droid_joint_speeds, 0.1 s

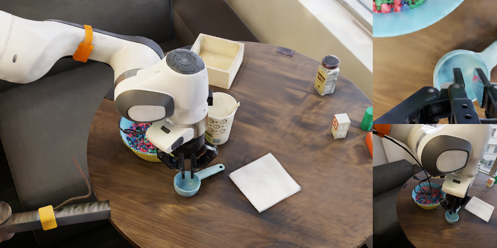R joints 0 10 -14 -110 3 121 93, 591 -137 57, 2 1 -100, 95 -33 2, 16. Camera 333 -843 1066, 23 63 -75, 94 -34 0

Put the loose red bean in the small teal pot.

[-0.02, -0.09, -0.02, 0.18, -0.03, -0.25, -0.04, 0.34]
